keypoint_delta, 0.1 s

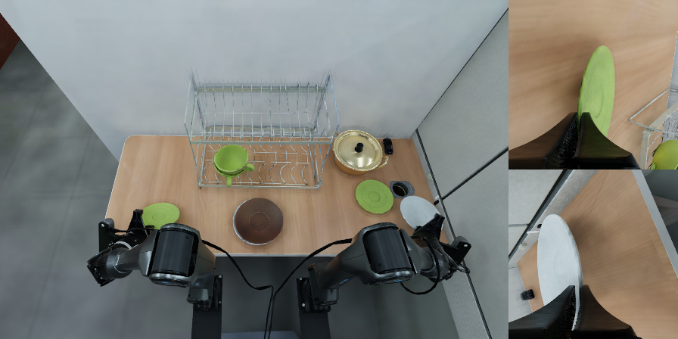R 504 860 296, 34 72 61, -36 70 -62, 6. L -300 860 300, 12 75 66, 7 -67 74, 5. Camera 936, 1 86 51, 100 -1 0

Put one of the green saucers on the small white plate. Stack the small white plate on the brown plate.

R498492502497501501502493509 L500495501498504496498497504
